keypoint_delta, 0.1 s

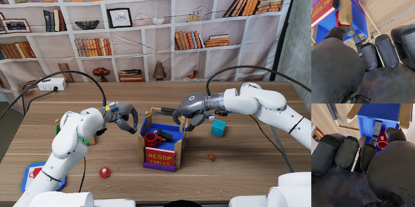R 96 745 670, -10 99 7, 65 12 -75, 28, tips -60 -145 231, -58 -181 230, -28 -136 138, -7 -141 132, 7 -152 120. L -87 744 656, 26 97 -2, -4 3 100, 13, tips -59 156 217, -61 178 218, -32 148 126, -15 158 120, 5 162 111. Camera 963, -1 68 73, 100 1 0

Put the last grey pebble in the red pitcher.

R532497501496498507511501505t499501500i499499500m500500500 L531491514501499496499500505m500500500r500500500
